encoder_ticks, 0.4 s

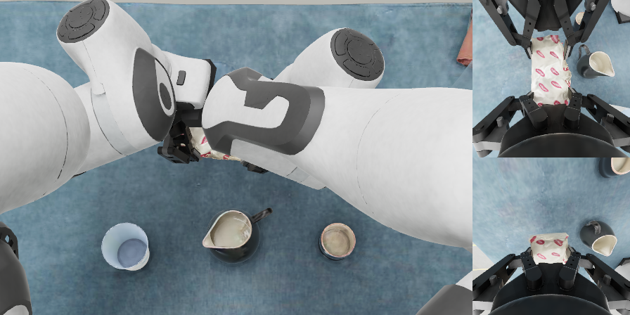R joints 20 -1 8 -155 49 159 36, 380 -37 107, 5 33 -94, -99 14 -1, 65. L joints -24 0 1 -150 -41 149 68, 389 49 108, -6 -34 -94, -99 17 0, 62. Camera 38 -10 1006, 33 0 -94, -1 -100 0
2276,2034,2142,288,2606,3854,2456,65,1779,2053,2060,339,1585,3740,2818,62

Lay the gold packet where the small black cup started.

2276,2036,2140,289,2605,3854,2454,25,1775,2053,2060,338,1586,3741,2815,22
